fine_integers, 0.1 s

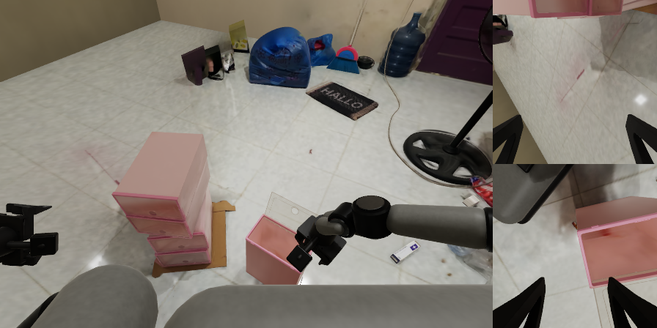R 342 -111 419, -6 7 -100, 73 68 0, 53. L 371 557 514, 74 -9 -67, -66 7 -75, 89. Base. Camera 65 60 1047, 69 0 -72, 0 -100 -1
34168,-11109,41866,-12199,-28108,-590,5302,37054,55736,51422,-16394,18312,-8266,8936,0,0,0

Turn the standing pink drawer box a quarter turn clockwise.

34160,-11113,41852,-12203,-28102,-593,5396,37065,55711,51422,-16390,18318,-8267,9000,883,-415,1
